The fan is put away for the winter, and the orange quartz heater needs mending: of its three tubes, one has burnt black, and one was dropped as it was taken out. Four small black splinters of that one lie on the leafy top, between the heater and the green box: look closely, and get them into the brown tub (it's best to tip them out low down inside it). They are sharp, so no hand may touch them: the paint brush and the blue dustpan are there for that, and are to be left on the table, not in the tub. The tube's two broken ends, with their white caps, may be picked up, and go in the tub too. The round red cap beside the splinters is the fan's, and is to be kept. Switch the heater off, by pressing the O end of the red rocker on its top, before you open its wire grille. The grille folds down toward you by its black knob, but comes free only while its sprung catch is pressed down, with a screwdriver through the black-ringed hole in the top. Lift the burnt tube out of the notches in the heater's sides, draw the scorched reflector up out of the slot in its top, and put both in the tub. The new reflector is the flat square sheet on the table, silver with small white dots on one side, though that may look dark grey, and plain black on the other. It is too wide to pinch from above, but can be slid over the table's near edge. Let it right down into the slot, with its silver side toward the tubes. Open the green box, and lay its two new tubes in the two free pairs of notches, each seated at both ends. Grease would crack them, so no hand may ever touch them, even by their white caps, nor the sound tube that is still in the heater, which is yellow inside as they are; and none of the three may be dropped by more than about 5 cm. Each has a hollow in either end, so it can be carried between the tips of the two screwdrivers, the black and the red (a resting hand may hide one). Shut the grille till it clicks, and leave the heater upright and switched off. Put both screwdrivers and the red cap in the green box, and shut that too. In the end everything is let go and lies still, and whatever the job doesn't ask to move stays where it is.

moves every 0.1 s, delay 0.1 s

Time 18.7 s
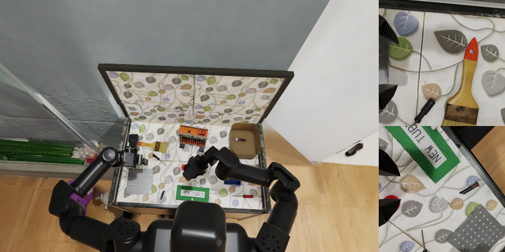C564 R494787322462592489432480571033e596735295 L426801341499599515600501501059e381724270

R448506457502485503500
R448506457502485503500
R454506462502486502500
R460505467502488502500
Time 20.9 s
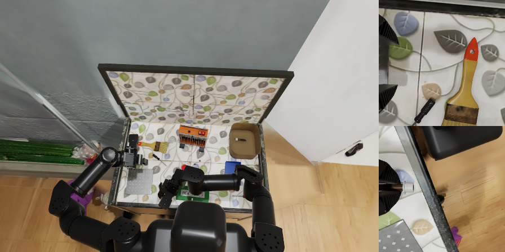C564 R460809297462590480413472541010e569746298 L426801341499599515600501501059e381724270

R501500500500500500491
R500490500
R500481500
R500466502
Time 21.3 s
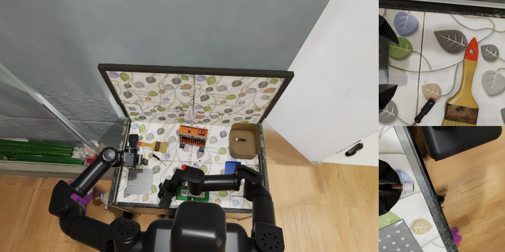C564 R460807296462590480413472541010e569745299 L426801341499599515600501501059e381724270

R501458502
R499462502
R499471501
R500484501
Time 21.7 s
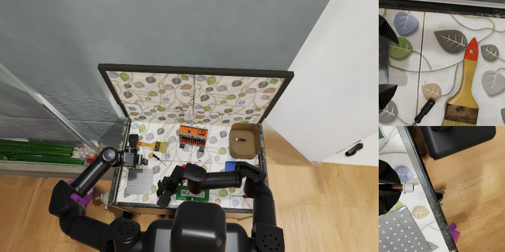C564 R461794297462590480413472541010e570741301 L426801341499599515600501501059e381724270

R500493501
hold
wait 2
R510497506499502499491
R519495513499505498491
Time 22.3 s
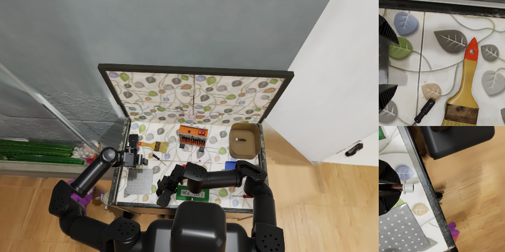C564 R461791297462590480413472542010e571740301 L426801341499599515600501501059e381724270

R534493524498509498491
R545490529497511498491
R553489536498513497491
R554488535498512496491
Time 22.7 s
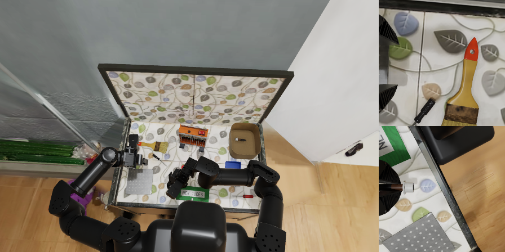C564 R477788306462591482419477554010e583737300 L426801341499599515600501501059e381724270

R556488537497513496491
R555487538497513497491
R556488538498513497491
R556489538498514497491
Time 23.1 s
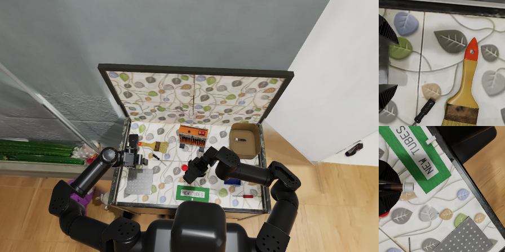C564 R500783320464592484429484568010e600732294 L426801341499599515600501501059e381724270

R557491538497514496491
R557492538497514496491
R557494538498514497491
R558496539498514497491
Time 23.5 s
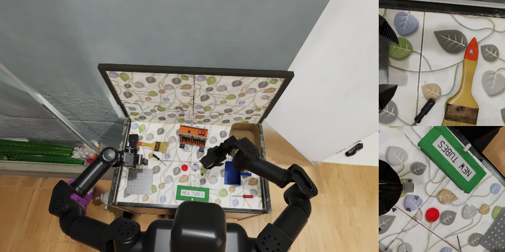C564 R523780334466593487443491581010e611727289 L426801341499599515600501501059e381724270

R558498539497514496491
R558499538497514496491
R558499538497514496491
R558500538497514496491
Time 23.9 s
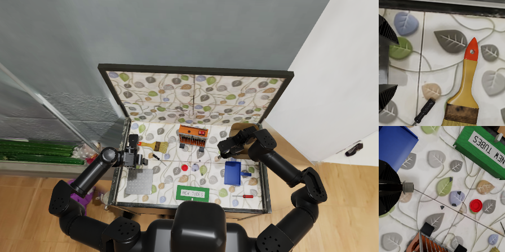C564 R547780349469594489459497591010e615723285 L426801341499599515600501501059e381724270

R559500538497514497491
R559500538497514497491
R549518532498512497491
R539536526498510497491
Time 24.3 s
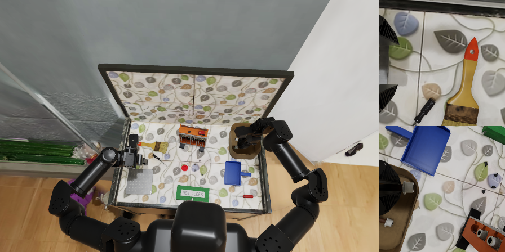C564 R571781364471595490477503597010e614721287 L426801341499599515600501501059e381724270

R521554512498505498491
R507561502
R501550496
R502537497
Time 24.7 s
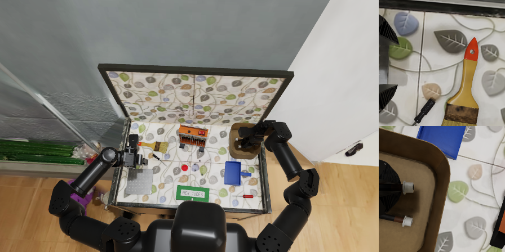C564 R578800368473596491483504598010e609726290 L426801341499599515600501501059e381724270

R501518500499501500516
R501508498499500500516
R500501500500500500513
R500501500500500500506
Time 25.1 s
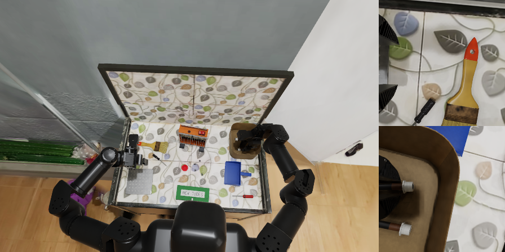C564 R578807368473596491483505598021e607729291 L426801341499599515600501501059e381724270

hold
hold
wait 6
R500487500
R500474500
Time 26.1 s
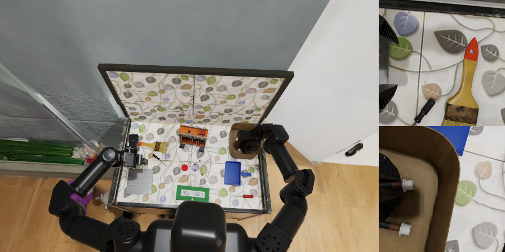C564 R578807368473596490483505598024e607728291 L426801341499599515600501501059e381724270

R501453502
R501439502
R487435505502502501500
R474440507502503502500
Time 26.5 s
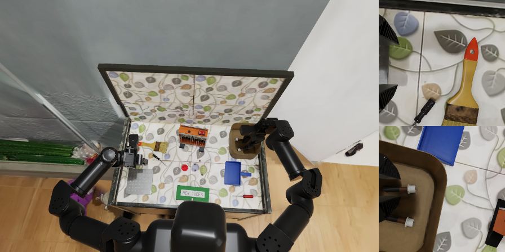C564 R578788368473596490484506599024e611723290 L426801341499599515600501501059e381724270

R454456509502504504500
R442469512502507506500
R435477510501507506500
R436477511502507506500e477492518
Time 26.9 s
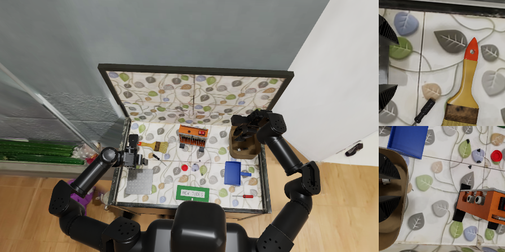C564 R559773372466594494493504600024e607719294 L426801341499599515600501501059e381724270

R435476511502508506500e474491519
R438477510502508505500
R436478510502507505500
R437477511501507505500
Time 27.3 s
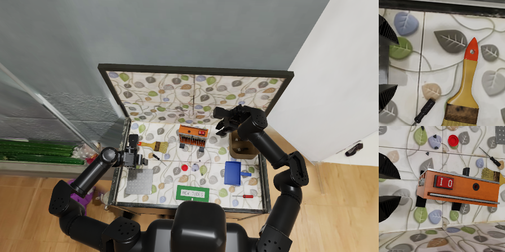C564 R533764377459591501505501600024e596717302 L426801341499599515600501501059e381724270

R441478510501507506500
R446479510501507505500
R461484507501505504500
R471487505501504503500
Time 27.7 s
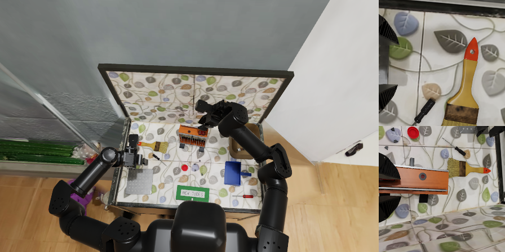C564 R510757382453588507515500599024e581715308 L426801341499599515600501501059e381724270

R484495505500504502500
R486500503
R494508502
R498513500
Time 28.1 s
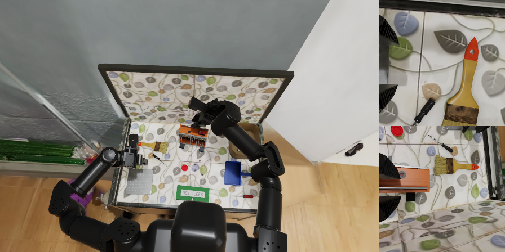C564 R502756383451587509518500598024e575715310 L426801341499599515600501501059e381724270

R500509500
hold
R501498501
R501498501
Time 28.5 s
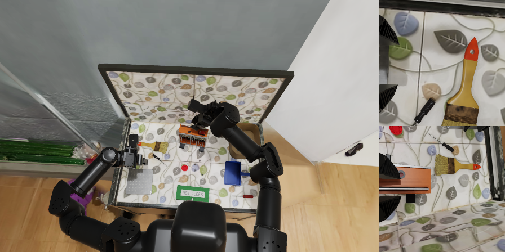C564 R502759383451587509518500598024e574717309 L426801341499599515600501501059e381724270

R501498501
R501498501
R501498501
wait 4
R500507501
R500515501
R501520500
R500520499
R500512500500501500475
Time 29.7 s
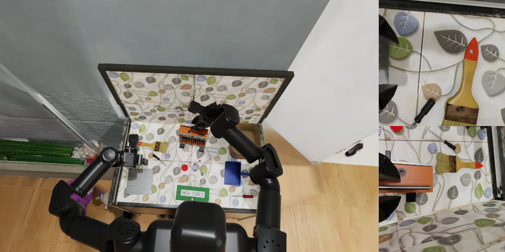C564 R502764384451587509518500598024e575719309 L426801341499599515600501501059e381724270

R501506500500501500475
R500501500500500500484
hold
hold
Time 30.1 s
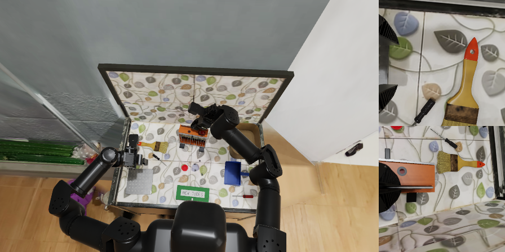C564 R502766384451587510519500598004e575720309 L426801341499599515600501501059e381724270

hold
R500493500
R500485500
R499472500
R499465500
R499452500
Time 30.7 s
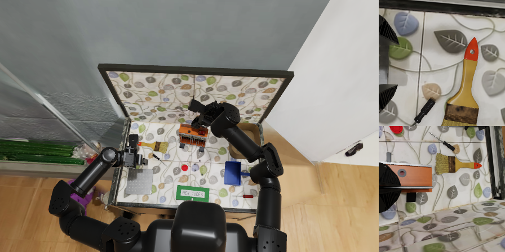C564 R503758384451587509519500598004e574716309 L426801341499599515600501501059e381724270

R499444500
R499442501
R499446500
R499459500
